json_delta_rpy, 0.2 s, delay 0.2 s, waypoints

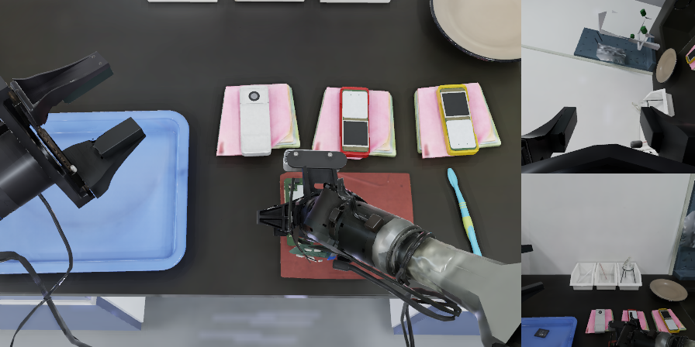R 260 -69 47, 30 4 -95, 1 100 5, 60. L 247 133 419, 64 -76 -2, -18 -13 -98, 71. Camera 5 -2 854, 38 1 -93, 0 -100 -1

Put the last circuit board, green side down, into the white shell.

{"right": {"position": {"x": 0.0, "y": 12.9, "z": -1.2}, "rotation": {"roll": 0.0, "pitch": -0.1, "yaw": -0.2}, "grip": 0.72}, "left": {"position": {"x": -0.6, "y": -0.4, "z": -0.3}, "rotation": {"roll": 0.0, "pitch": 0.1, "yaw": -0.2}, "grip": 0.86}}
